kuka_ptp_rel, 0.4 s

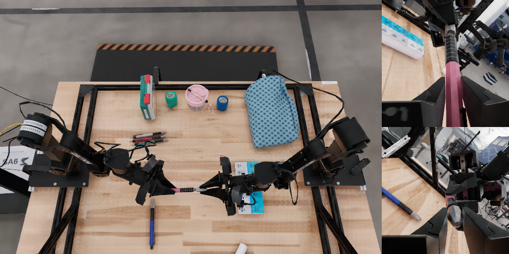R joints 19 104 31 69 12 -41, -106 -24 166, -12 99 -7, 74 13 66, 14. L joints -10 98 19 72 11 -40, -103 76 143, -36 -92 -14, -73 19 65, 13. Camera -305 5 1044, 43 1 -90, 0 -100 -1

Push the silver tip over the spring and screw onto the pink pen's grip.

R: GRIP(0.0)
L: PTP_REL {A1 0.15, A2 0.28, A3 0.93, A4 -0.63, A5 0.15, A6 0.02}
L: GRIP(0.0)
